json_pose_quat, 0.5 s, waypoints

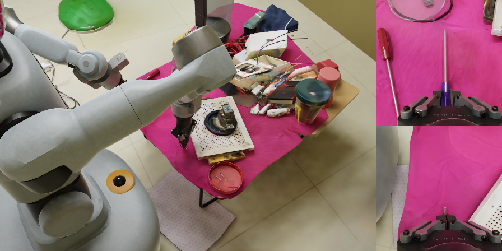R 432 -35 10, 0 0 -100, 98 21 0, 2. L 420 222 14, 51 -5 -86, -9 -100 0, 15. Camera 1 -663 1038, 37 52 -77, 82 -58 0
{"right": {"position": [0.432, -0.035, 0.010], "rotation": [0.001, -0.629, -0.778, 0.001], "gripper": 0.002}, "left": {"position": [0.420, 0.222, 0.014], "rotation": [0.014, 0.963, -0.045, 0.267], "gripper": 0.015}}

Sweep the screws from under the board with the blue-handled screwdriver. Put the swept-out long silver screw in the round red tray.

{"right": {"position": [0.430, -0.044, 0.047], "rotation": [-0.001, -0.626, -0.780, 0.000], "gripper": 0.000}, "left": {"position": [0.418, 0.220, 0.057], "rotation": [0.014, 0.962, -0.046, 0.268], "gripper": 0.000}}
